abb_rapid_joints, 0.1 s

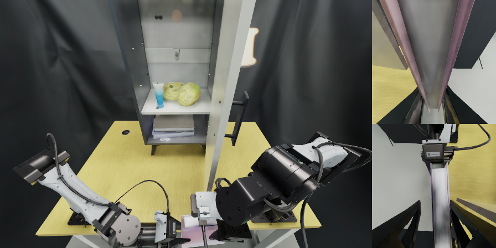R joints 115 90 105 -79 11 19, -120 -75 289, -2 48 -88, 100 6 1, 55. L joints -117 84 36 33 -30 -6, -111 -7 177, 7 -97 -23, -100 -7 -2, 31. Camera -250 -5 723, 79 -1 -61, -1 -100 0
T_ROB_R: MoveAbsJ [115.2,89.5,104.9,-78.8,10.6,19.2], vmax, fine, tool0;
T_ROB_R: g_MoveTo 55.4;
T_ROB_L: MoveAbsJ [-116.9,84.5,36.1,32.6,-29.8,-6.5], vmax, fine, tool0;
T_ROB_L: g_MoveTo 31.5;

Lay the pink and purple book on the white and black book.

T_ROB_R: MoveAbsJ [115.9,85.0,107.0,-79.7,11.4,17.8], vmax, fine, tool0;
T_ROB_R: g_MoveTo 46.1;
T_ROB_L: MoveAbsJ [-121.9,76.4,30.1,30.0,-37.5,-11.1], vmax, fine, tool0;
T_ROB_L: g_MoveTo 0.0;
